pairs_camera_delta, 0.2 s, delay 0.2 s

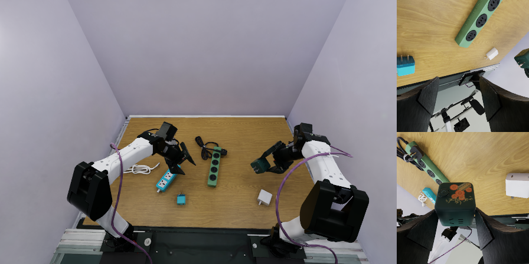R 299 142 757, -33 34 88, 52 84 -13, 57. L -48 163 776, 54 47 70, 74 -66 -13, 65. Camera 828, -3 -67 -74

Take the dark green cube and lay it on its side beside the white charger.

R: position x=+57 y=+55 z=-14 rotation rx=-11.6 ry=+4.3 rz=-8.6 grip=-13 | L: position x=-18 y=+51 z=-1 rotation rx=-6.1 ry=-3.3 rz=+17.4 grip=-1
